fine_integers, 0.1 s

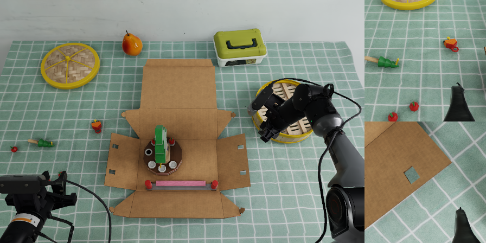R 371 -251 118, 15 18 -97, 78 -62 0, 34. L 200 298 204, 85 0 -52, 0 -100 0, 35. Camera 0 -3 851, 47 0 -88, 0 -100 0
37082,-25143,11760,-27204,-13140,-3226,3398,20009,29848,20363,-27376,97,-15369,3498

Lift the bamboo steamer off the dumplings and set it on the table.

38139,-27072,11556,-27685,-12360,-2993,3323,19995,29855,20337,-27379,102,-15352,3584
